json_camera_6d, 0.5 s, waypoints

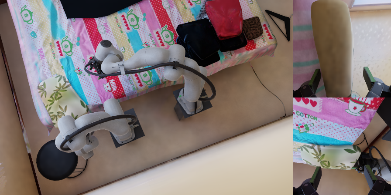R -368 -166 2034, -35 49 80, 66 73 -16, 91. L -591 154 2173, -50 -85 19, 3 -23 -97, 91. Camera 2200, 1 -23 -97
{"right": {"position": [-0.368, -0.166, 2.034], "rotation": [0.666, -0.471, 0.578, 0.660, 0.734, -0.162], "gripper": 0.091}, "left": {"position": [-0.591, 0.154, 2.173], "rotation": [-0.866, 0.481, -0.139, 0.028, -0.231, -0.973], "gripper": 0.091}}

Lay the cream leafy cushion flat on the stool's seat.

{"right": {"position": [-0.368, -0.166, 2.034], "rotation": [0.666, -0.471, 0.578, 0.659, 0.734, -0.162], "gripper": 0.091}, "left": {"position": [-0.591, 0.150, 2.179], "rotation": [-0.872, 0.473, -0.124, 0.012, -0.232, -0.973], "gripper": 0.091}}
